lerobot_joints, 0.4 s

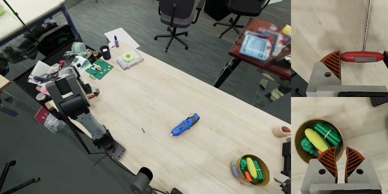R joints -45 92 83 -64 -15 -27, 282 -469 163, 37 -2 -93, -26 -96 -9, 19. L joints 66 104 71 -56 0 6, 137 545 45, 2 2 -100, 86 -52 1, 84. Camera 3 -5 807, 40 29 -87, 57 -82 0
{"right_j1.pos": -45.4, "right_j2.pos": 92.1, "right_j3.pos": 82.9, "right_j4.pos": -64.2, "right_j5.pos": -14.8, "right_j6.pos": -26.8, "right_grip.pos": 17, "left_j1.pos": 65.6, "left_j2.pos": 104.2, "left_j3.pos": 71.5, "left_j4.pos": -56.5, "left_j5.pos": 0.3, "left_j6.pos": 6.4, "left_grip.pos": 78}

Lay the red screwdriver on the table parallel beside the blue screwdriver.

{"right_j1.pos": -45.4, "right_j2.pos": 91.9, "right_j3.pos": 85.4, "right_j4.pos": -65.4, "right_j5.pos": -14.8, "right_j6.pos": -26.9, "right_grip.pos": 18, "left_j1.pos": 54.9, "left_j2.pos": 92.8, "left_j3.pos": 63.3, "left_j4.pos": -58.3, "left_j5.pos": 0.7, "left_j6.pos": 7.1, "left_grip.pos": 40}
